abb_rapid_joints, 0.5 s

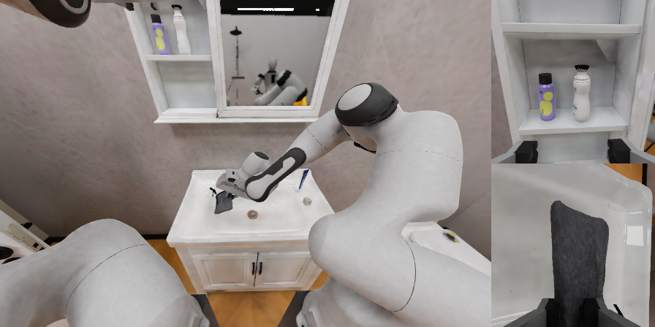R joints -32 51 51 -134 -49 172 -84, 442 86 55, 1 52 -86, -3 86 52, 16. L joints -35 -48 31 -127 42 157 25, 461 281 745, 96 -5 -26, -5 -100 1, 55. Camera -98 25 612, 83 -3 -55, -3 -100 0
T_ROB_R: MoveAbsJ [-32.4,51.1,50.8,-133.6,-48.5,171.9,-84.4], vmax, fine, tool0;
T_ROB_R: g_MoveTo 16.1;
T_ROB_L: MoveAbsJ [-35.1,-48.4,30.5,-126.6,41.9,156.8,24.8], vmax, fine, tool0;
T_ROB_L: g_MoveTo 55.3;

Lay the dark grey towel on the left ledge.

T_ROB_R: MoveAbsJ [-18.7,54.2,46.9,-121.5,-45.2,175.1,-76.8], vmax, fine, tool0;
T_ROB_R: g_MoveTo 0.0;
T_ROB_L: g_MoveTo 56.1;
